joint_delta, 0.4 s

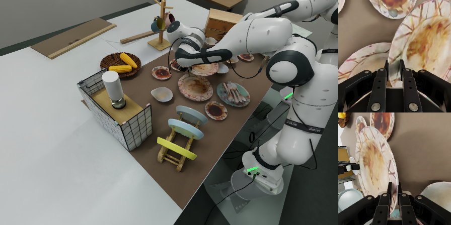R joints 14 22 16 -109 59 150 -5, 591 43 113, 17 68 -71, -18 -69 -70, 12. L joints -8 28 4 -90 -32 106 24, 642 250 100, -15 -48 -86, -19 -84 50, 22. Camera 263 988 723, 31 -50 -81, -74 -66 11

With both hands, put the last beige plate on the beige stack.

R628524532498509667613490 L565427529401526472642488
